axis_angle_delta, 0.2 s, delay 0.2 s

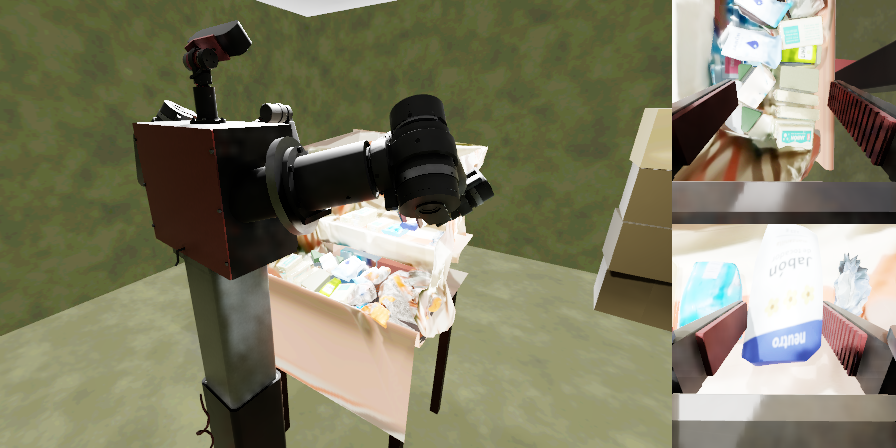R 652 -109 84, 54 -7 -84, -7 -100 4, 61. L 389 163 141, -1 -35 -94, -100 -7 3, 77. Camera -430 -635 506, 72 60 -34, 64 -77 0

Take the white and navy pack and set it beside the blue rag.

right position: 4.1 -0.7 -1.2; rotation: -0.26 -0.57 -0.78 1.9; gripper: 5.4
left position: 0.2 0.2 0.0; gripper: 7.8
